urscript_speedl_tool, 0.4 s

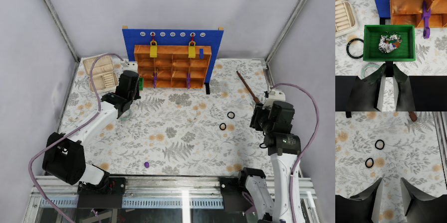R 362 757 402, 11 60 80, 99 1 -14, 30. L -152 787 565, 1 54 84, 100 2 -3, 12. Camera 981, 0 87 50, 100 0 0

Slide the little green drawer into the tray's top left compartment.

speedl(in_tool([0.000, 0.000, 0.000, 0.00, 0.00, 0.00]), a=5) # right
rq_move(172) # right
speedl(in_tool([0.040, 0.088, -0.030, -0.08, 0.06, 0.03]), a=5) # left
rq_move(255) # left
